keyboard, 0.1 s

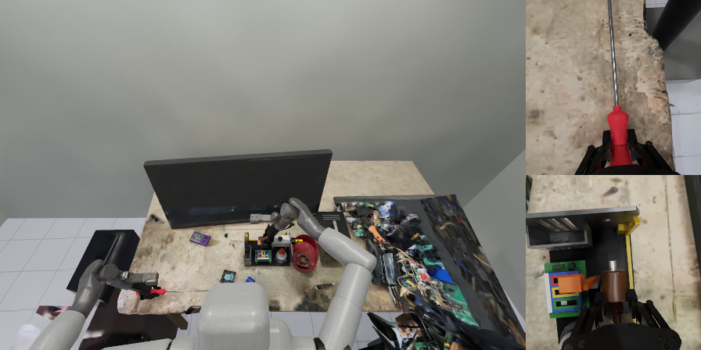R 22 1051 579, -42 91 1, 0 -1 100, 30. L -459 1110 348, 50 86 2, 4 0 -100, 21. Camera 1149, 1 72 70, 100 -1 0

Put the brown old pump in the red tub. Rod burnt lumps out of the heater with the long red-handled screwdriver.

R> a1 r6 s1 x29 L> r5 x21
